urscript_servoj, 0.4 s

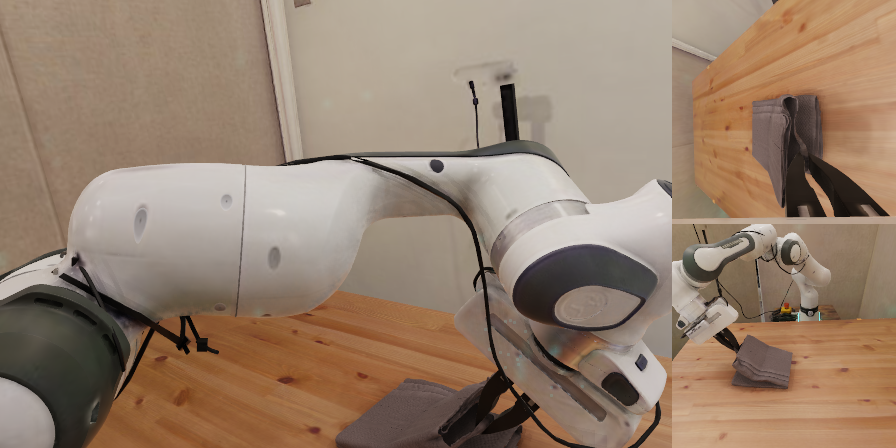R joints -42 43 -1 -60 27 82 9, 570 -366 94, 7 56 -83, -13 -82 -56, 9. Camera 80 -545 500, 77 59 -27, 57 -81 -12
servoj([-0.7352, 0.7502, -0.0253, -1.0474, 0.4796, 1.4372, 0.1491])
rq_move(228)

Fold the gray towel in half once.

servoj([-0.7346, 0.7483, -0.0374, -1.0353, 0.4630, 1.4634, 0.1305])
rq_move(158)
